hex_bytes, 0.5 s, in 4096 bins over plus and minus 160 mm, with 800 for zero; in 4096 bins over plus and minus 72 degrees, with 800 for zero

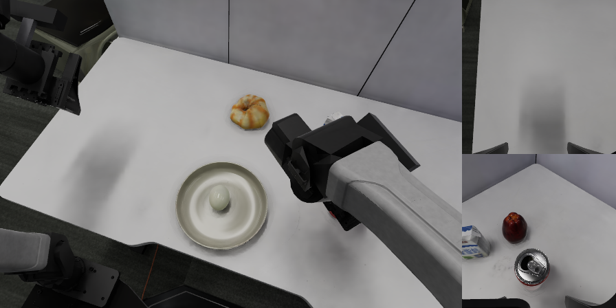R 209 508 195, 70 66 29, 41 -4 -91, 74. L -342 466 365, 13 91 39, 95 0 -30, 74. Camera 669, 0 88 48, 100 0 0

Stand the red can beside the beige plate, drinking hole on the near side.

7E180EA9C7637F8871000800800800800800800000
